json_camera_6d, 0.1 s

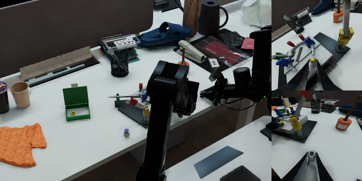R 287 11 1476, -83 5 56, 45 -54 71, 20. L 124 32 1405, -31 -13 94, 93 18 33, 17. Camera 918, 0 -80 -60
{"right": {"position": [0.287, 0.011, 1.476], "rotation": [-0.343, -0.838, -0.425, 0.449, -0.543, 0.710], "gripper": 0.020}, "left": {"position": [0.124, 0.032, 1.405], "rotation": [0.209, -0.976, -0.068, 0.927, 0.176, 0.331], "gripper": 0.017}}

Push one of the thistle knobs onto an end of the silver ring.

{"right": {"position": [0.287, 0.010, 1.476], "rotation": [-0.341, -0.838, -0.425, 0.448, -0.542, 0.710], "gripper": 0.010}, "left": {"position": [0.124, 0.027, 1.411], "rotation": [0.204, -0.975, -0.092, 0.926, 0.162, 0.342], "gripper": 0.004}}
